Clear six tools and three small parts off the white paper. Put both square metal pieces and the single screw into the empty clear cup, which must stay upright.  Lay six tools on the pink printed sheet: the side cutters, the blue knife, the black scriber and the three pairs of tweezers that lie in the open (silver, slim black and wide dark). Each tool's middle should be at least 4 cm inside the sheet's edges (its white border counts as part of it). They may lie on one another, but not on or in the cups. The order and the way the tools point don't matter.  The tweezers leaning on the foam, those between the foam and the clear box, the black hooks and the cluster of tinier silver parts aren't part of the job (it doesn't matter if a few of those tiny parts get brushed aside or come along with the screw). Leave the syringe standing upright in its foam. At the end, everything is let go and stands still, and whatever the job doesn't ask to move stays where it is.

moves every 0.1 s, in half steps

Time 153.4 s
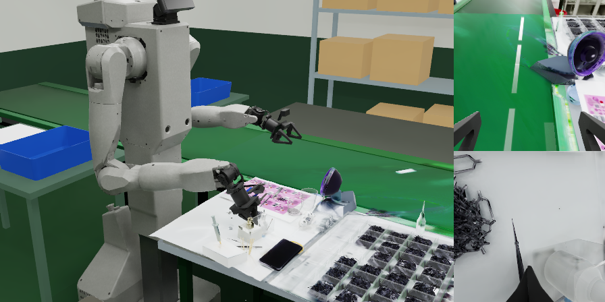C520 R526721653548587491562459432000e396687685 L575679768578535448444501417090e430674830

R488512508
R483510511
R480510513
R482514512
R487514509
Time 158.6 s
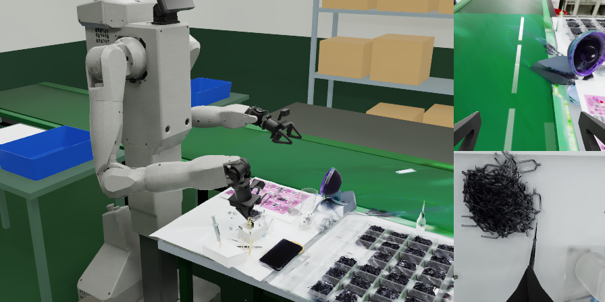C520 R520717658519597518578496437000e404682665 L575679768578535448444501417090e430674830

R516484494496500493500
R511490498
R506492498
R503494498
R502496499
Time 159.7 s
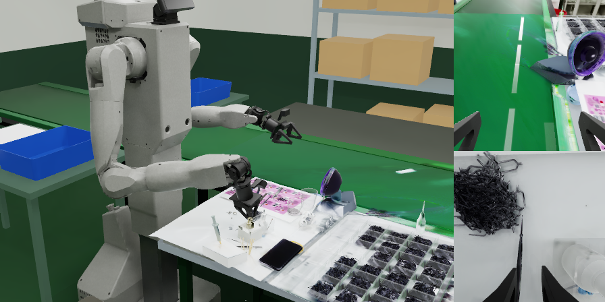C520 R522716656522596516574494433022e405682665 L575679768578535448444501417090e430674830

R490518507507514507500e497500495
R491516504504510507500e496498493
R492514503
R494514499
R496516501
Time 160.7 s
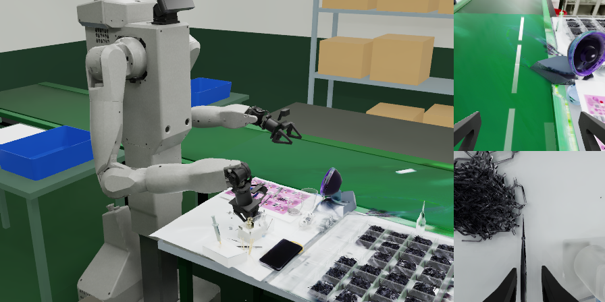C520 R520721656520597517570498429023e404683665 L575679768578535448444501417090e430674830

R498506504
R496506505
R496506505
R498506504
R497506502
R497506502
R498504504
R497504502501500502477
R497504502501500502477
R501502497500500500490
R502502496
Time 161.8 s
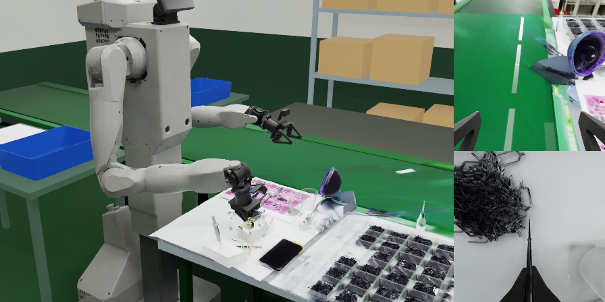C520 R520721657519596519570500429005e404683665 L575679768578535448444501417090e430674830

R502502496
R502502496
R502502496
R502502496
R502502496
R502502496
R508488494
R513474494
R514456493
R514442493
R518430505498496497496
R519426521498492497496
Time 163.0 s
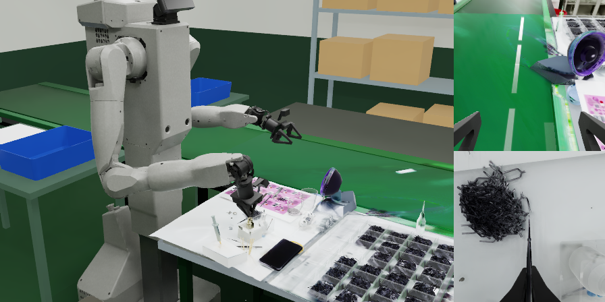C520 R521715658518597519571501429005e406682663 L575679768578535448444501417090e430674830

R519446547498490497496
R524466561498490497496e523494492
R524476568499492498496e525496498
R524480573500490500496
R527480566501492497496
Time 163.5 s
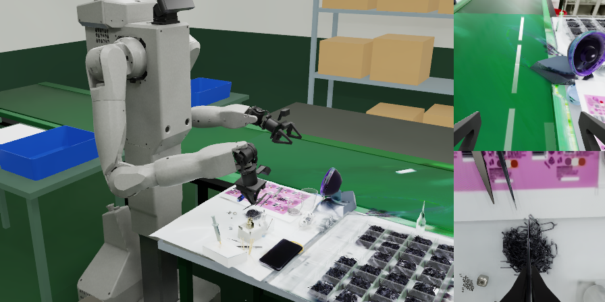C520 R525709675516597520577500436005e411681663 L575679768578535448444501417090e430674830

R530480567499492496496
R519486543
R518488545500494500496
R520486552500494500496
R524486565499492498496
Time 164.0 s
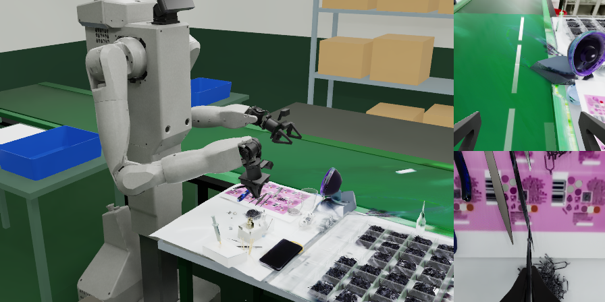C520 R529709688515597520580499440005e416681668 L575679768578535448444501417090e430674830

R519484550501492497496
R519484550502492499496
R523484552501494497496
R526486564499492498496
R519486550502494499496
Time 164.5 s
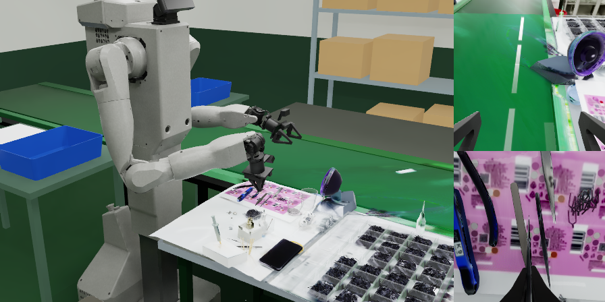C520 R533708703514597521584500446005e421681675 L575679768578535448444501417090e430674830

R521484549501494497496e523500538
R523484549501494497496e526498543
R522490565502492499496
R513488556503492501496
R516490552500492500496
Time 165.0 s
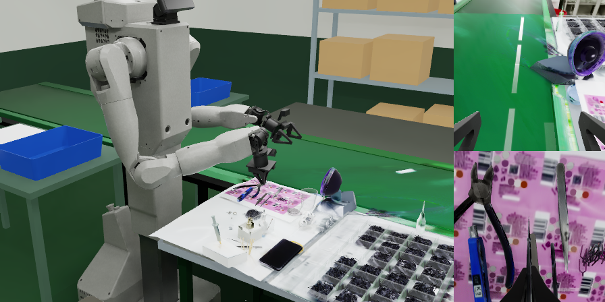C520 R537707716513596523587500450005e427681683 L575679768578535448444501417090e430674830

R522492550499494498496
R525496563499492498496
R518488548501494497496
R519500543501494497496
R521512534
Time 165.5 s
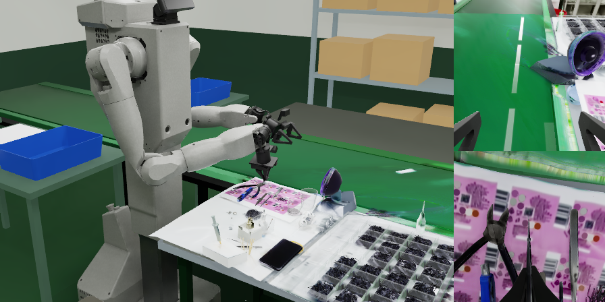C520 R540709729512597523589499455005e431680690 L575679768578535448444501417090e430674830

R516524535500496500496
R511516534
R508504526
R505506511
R504510502e503498491
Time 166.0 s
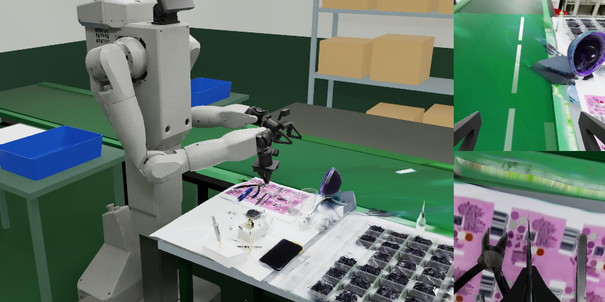C520 R542715735512597523590499457005e432679694 L575679768578535448444501417090e430674830

R504512499e502498489
R502512499
R506510491
R504506492
R506506494
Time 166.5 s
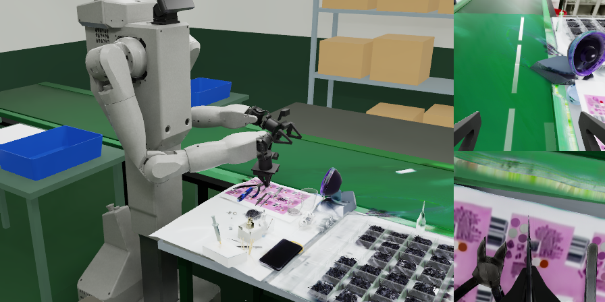C520 R542719735512597523590499457005e432680695 L575679768578535448444501417090e430674830

R505504497
R502500496
R502496496
R504496495
R504496495
R502496496
R502496496
R502496496
R502496496
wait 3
R500498500500498500517
R500498500500498500517
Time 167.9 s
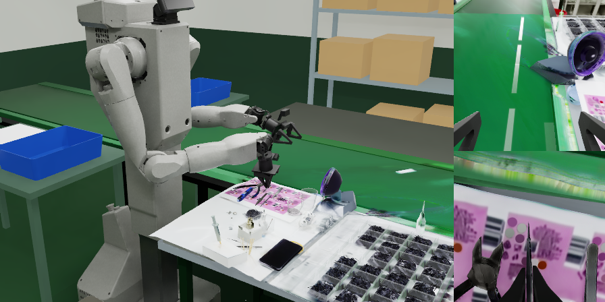C520 R542720735512597523590499457013e432679695 L575679768578535448444501417090e430674830

R506486501500500500514
R512472504
R514458503
R514446503
R499448491501486497500
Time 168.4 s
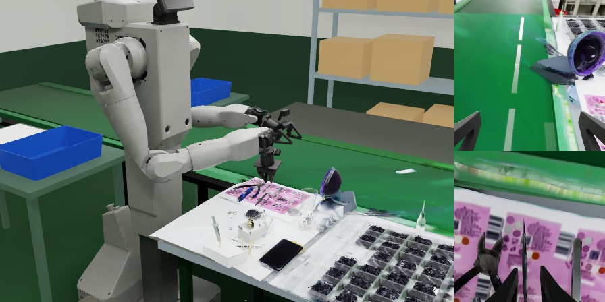C520 R544712735511597524591500458020e435678692 L575679768578535448444501417090e430674830

R486460476499474498500
R471480450497468499500e499494412
R463494426497468499500e488494392
R467502426496476501500
R471502423496476501500
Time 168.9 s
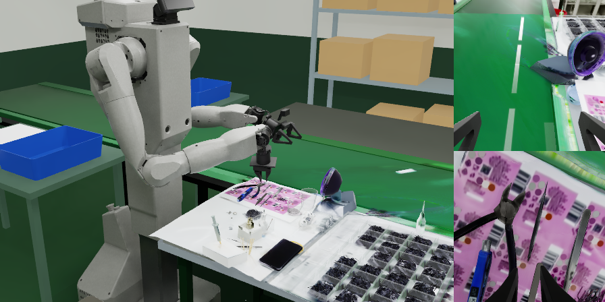C520 R537708725506597525598499480020e434677676 L575679768578535448444501417090e430674830

R463500438498470501500e486484411
R466496453500472500500e489480408
R469498432496474498500
R472498418495472496500
R468502435497476499500e486472413
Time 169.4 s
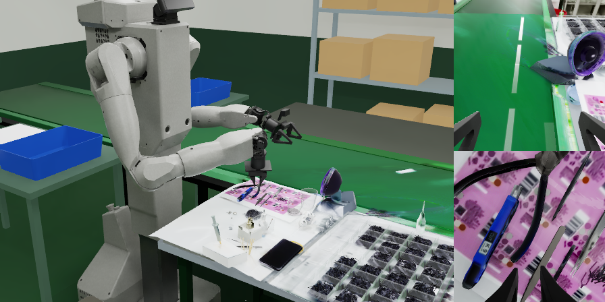C520 R528708711499596526600499507020e430673658 L575679768578535448444501417090e430674830

R466502441498474501500e488462407
R467500428497470499500
R480492427496476498500
R470500433497476499500e484458422
R460502440498470501500e484450412
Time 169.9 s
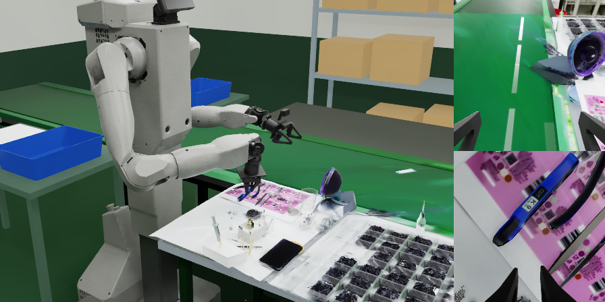C520 R521709700493596526596500527020e427667642 L575679768578535448444501417090e430674830

R467496440497472499500
R478492421495476496500
R468500430499472498500e479452430
R463506445500474500500e483448432
R470508441496480501500
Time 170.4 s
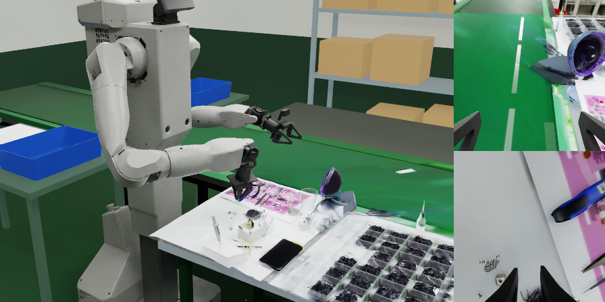C520 R510710685486596522585500553020e422656625 L575679768578535448444501417090e430674830

R487504441496486498500
R485510460499488498500e489466462
R482512473500490500500e494464463
R486508476498492501500
R501502476
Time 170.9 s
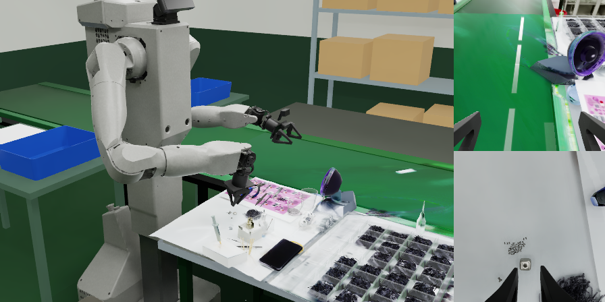C520 R507712678484597521580500560020e420650618 L575679768578535448444501417090e430674830

R501508487
R497516495e504482485
R497518495e508478483
R497514488
R506506484
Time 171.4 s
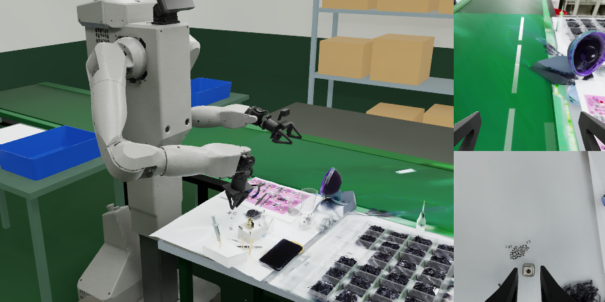C520 R506715677484597521579500561020e420648616 L575679768578535448444501417090e430674830

R502506489
R499506496
R498502497e504490492
Re504490492
R499500496
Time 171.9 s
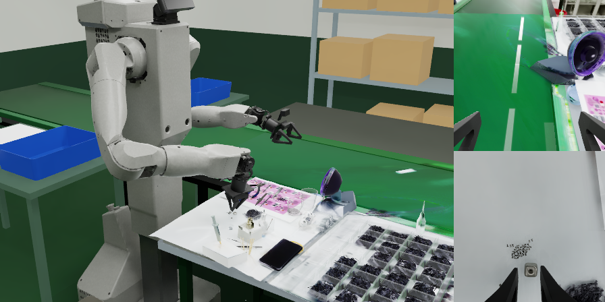C520 R506716677485597520579500561020e420647615 L575679768578535448444501417090e430674830

R504498495
hold
hold
hold
R499506498500500500511
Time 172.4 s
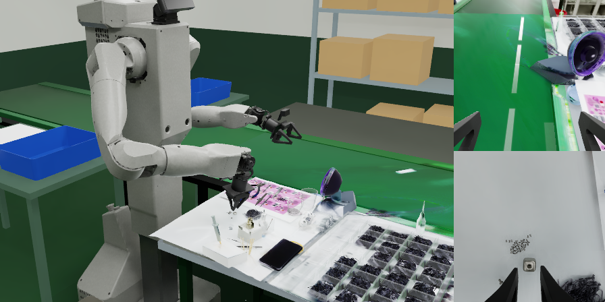C520 R507716676485597520579499561022e420646615 L575679768578535448444501417090e430674830

R502512499500502500511
R502518499500504500507
R499516503
R498514504
R499516506e506496498
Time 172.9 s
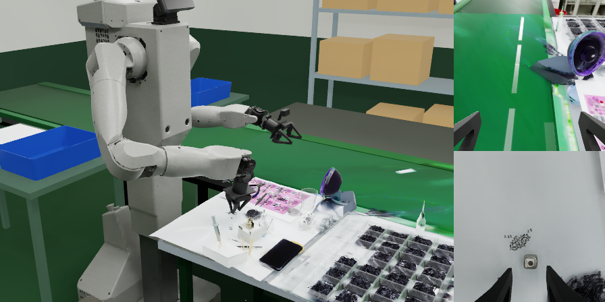C520 R507718675486597520580499559031e420646615 L575679768578535448444501417090e430674830

R498518504e506496498
R498516504
R502506503
R502506503
R502504503
R503504505
R502504503
R501504504
R502504503
R502504503
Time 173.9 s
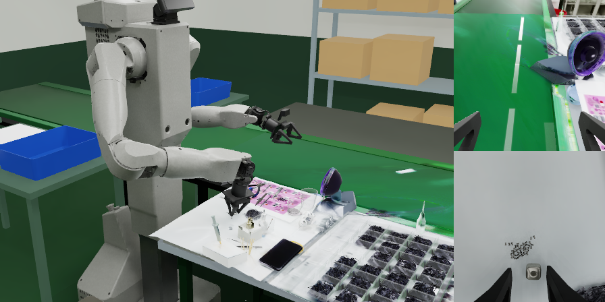C520 R506720675485597520580500559031e421646615 L575679768578535448444501417090e430674830

R502502503500502500468
R504502502500502500468
R502502503502500499482
R501502504502500499489
R499502503500500500489
R499500503500500500489
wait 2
R507488503
R511474502
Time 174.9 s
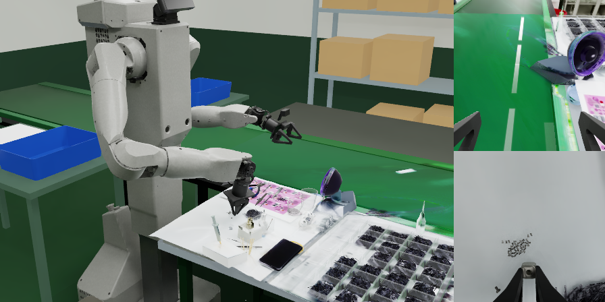C520 R507720675485597521581500559012e421646615 L575679768578535448444501417090e430674830

R510456501
R509444496
R510432493499510498490
R507432493499522498490
R510426493498532501490e502470477
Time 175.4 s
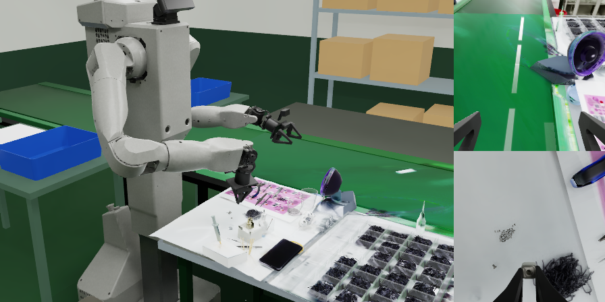C520 R511708677489597523587498550012e423643613 L575679768578535448444501417090e430674830

R519420497497536502490e513466479
R546428501496532501490
R564442506496530498490
R550464514498522501490
R552480516499522503490
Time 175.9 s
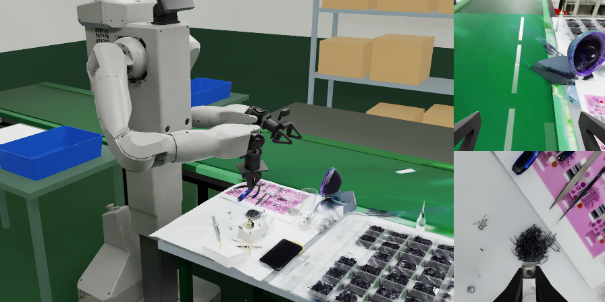C520 R522695678497598522597498525012e430639613 L575679768578535448444501417090e430674830

R559488516499526503490e551490519
R555492511498524501490e546488515
R560486515498522501490
R569484514500526500490
R559490516500522500490
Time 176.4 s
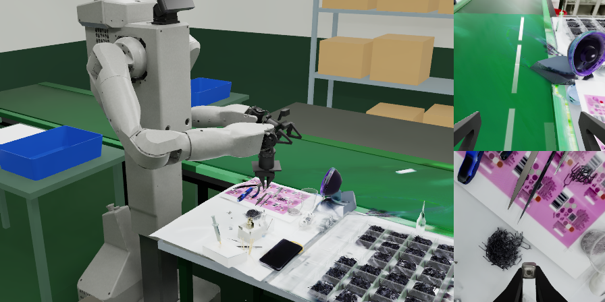C520 R537696680501598521600499503012e441639619 L575679768578535448444501417090e430674830

R557492520500522500490
R564492517499528503490
R559492513499524503490
R563488518500522500490
R564488520500526500490
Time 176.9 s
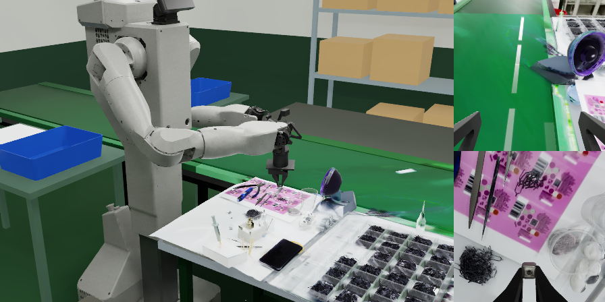C520 R551696684505598518598499481012e451640627 L575679768578535448444501417090e430674830

R559490516501524502490
R559490521501524502490
R565492519501528502490
R560492518501524502490
R549492520501516502490
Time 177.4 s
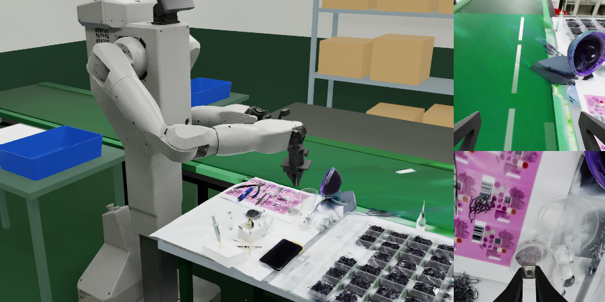C520 R567696687508598516592499461012e461640638 L575679768578535448444501417090e430674830

R543494514501514502490
R539494512501512502490
R533494509501510502490
R524492511503508501490
R518496509
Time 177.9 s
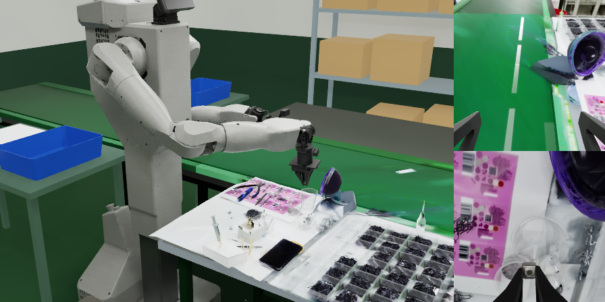C520 R575696689510599514588498453012e467639645 L575679768578535448444501417090e430674830

R513500506
R511504505e508508523
R509504506e507510524
R508504512
R500512514504498507490
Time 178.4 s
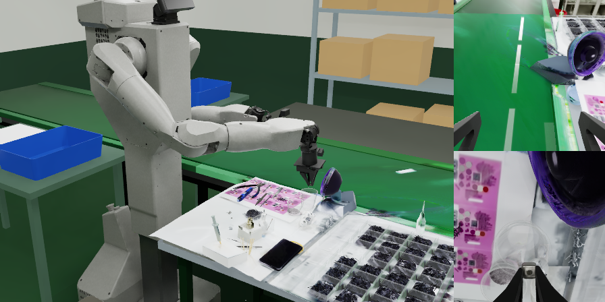C520 R579697688512598513588496452012e469640650 L575679768578535448444501417090e430674830

R498508511503498505490
R497498507
R495496503
R495496503
R495496503
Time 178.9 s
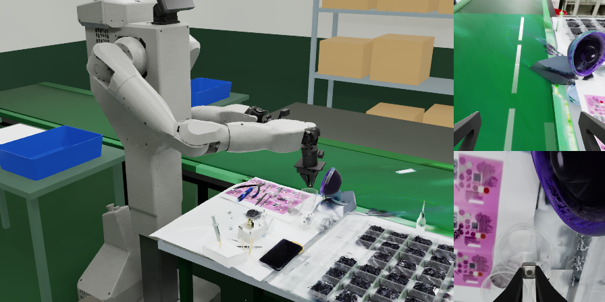C520 R579698689510599513588498452012e470640651 L575679768578535448444501417090e430674830

R497496502
hold
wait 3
R501508504
R499518510
R502524513
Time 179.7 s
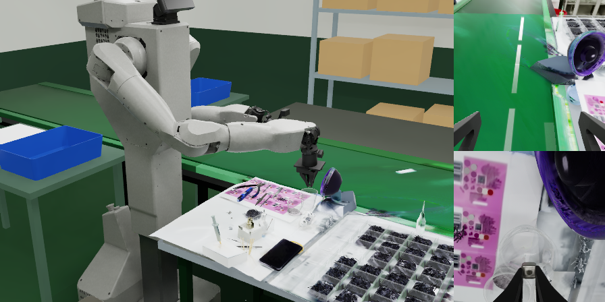C520 R579699690509599514588499452012e470640652 L575679768578535448444501417090e430674830

R499528517
R499536513
R500540507
R498540501
R498526501
